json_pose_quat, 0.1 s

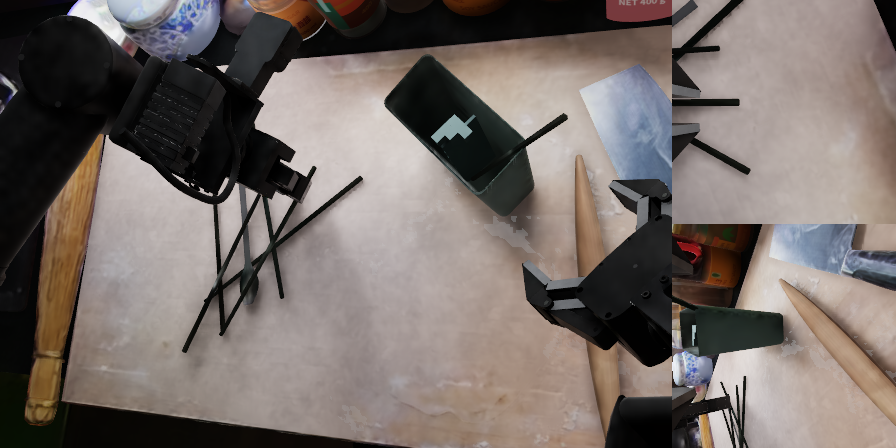R 281 -156 174, 54 54 -64, -71 70 -1, 81. L 366 158 56, 2 -2 -100, -40 -92 1, 20. Camera 144 -195 735, 23 39 -89, 9 -92 -37
{"right": {"position": [0.281, -0.156, 0.174], "rotation": [0.392, -0.351, 0.835, 0.160], "gripper": 0.081}, "left": {"position": [0.366, 0.158, 0.056], "rotation": [0.008, 0.979, -0.204, 0.010], "gripper": 0.020}}

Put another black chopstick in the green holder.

{"right": {"rotation": [0.392, -0.350, 0.835, 0.160], "gripper": 0.082}, "left": {"position": [0.368, 0.162, 0.054], "rotation": [-0.002, 0.981, -0.195, -0.003]}}
